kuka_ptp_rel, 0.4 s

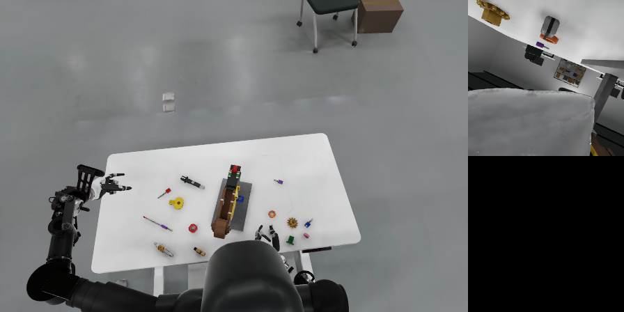R joints -29 -7 64 97 76 -9 -27, 297 -141 82, 93 -29 -20, 20 90 -38, 30, tips -59 130 185, -66 179 196, -55 135 143, -77 133 138, -98 136 136. L joints -74 70 -8 -63 1 -27 36, 474 414 270, 25 -85 -47, 80 45 -39, 87, tips 32 113 198, 37 214 197, 30 137 150, 52 135 148, 72 138 148. Camera 2 -7 1229, 50 -1 -87, -6 -100 -2

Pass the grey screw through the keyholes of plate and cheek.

R: PTP_REL {A1 -4.79, A2 3.78, A3 1.46, A4 5.28, A5 19.44, A6 -3.30, A7 11.73}
R: GRIP(27.9)
